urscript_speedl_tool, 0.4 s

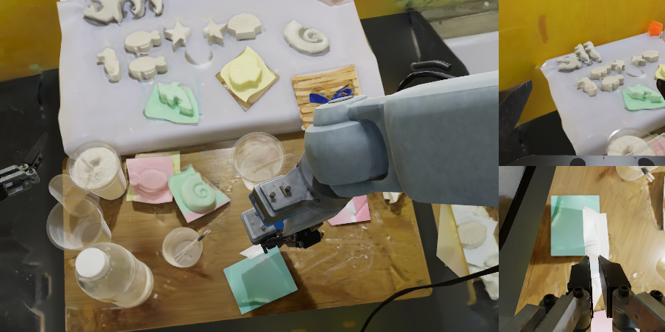R 31 759 157, -23 97 -12, -45 1 89, 9. L -341 636 297, 25 27 93, 96 2 -26, 101. Camera 910, -1 94 34, 100 1 0

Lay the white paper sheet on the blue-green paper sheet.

speedl(in_tool([0.026, -0.091, 0.156, -0.06, 0.00, 0.13]), a=5) # right
rq_move(255) # right
speedl(in_tool([0.000, 0.000, 0.000, 0.00, 0.00, 0.00]), a=5) # left
rq_move(0) # left
